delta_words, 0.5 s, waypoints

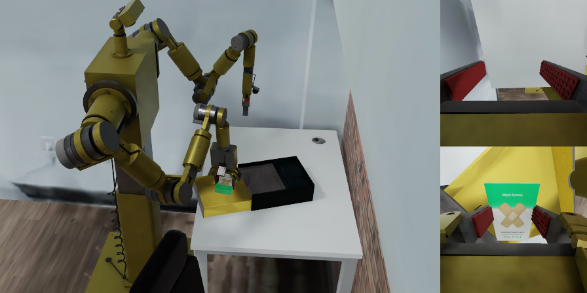R 21 1242 1556, 4 98 17, -96 -1 28, 58. L 116 1161 1987, -2 100 -1, -10 -1 -99, 83. Camera 1324, 0 56 83, 100 0 0

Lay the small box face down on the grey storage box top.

R left 43 up 10 away 50 tipaway 20 ccw 3 tipleft 12 close 3 L right 1 away 2 tipaway 0
